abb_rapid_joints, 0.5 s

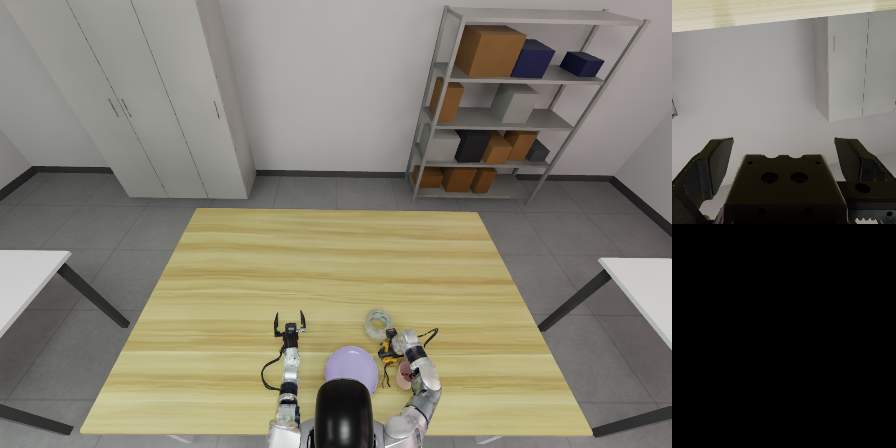R joints -57 -45 48 34 80 73 -12, 316 -204 28, 17 3 -99, -20 98 0, 84. L joints -25 6 7 38 4 -22 10, 424 194 118, 98 17 9, -18 98 10, 84. Camera -99 28 1144, 71 -1 -71, 1 -100 2
T_ROB_R: MoveAbsJ [-56.7,-45.1,47.9,33.8,79.7,72.8,-11.7], vmax, fine, tool0;
T_ROB_R: g_MoveTo 83.6;
T_ROB_L: MoveAbsJ [-25.1,5.6,6.5,38.1,3.7,-22.1,10.0], vmax, fine, tool0;
T_ROB_L: g_MoveTo 84.2;

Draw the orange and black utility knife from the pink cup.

T_ROB_R: MoveAbsJ [-46.5,-65.9,31.8,3.7,93.5,73.7,-16.3], vmax, fine, tool0;
T_ROB_R: g_MoveTo 84.2;
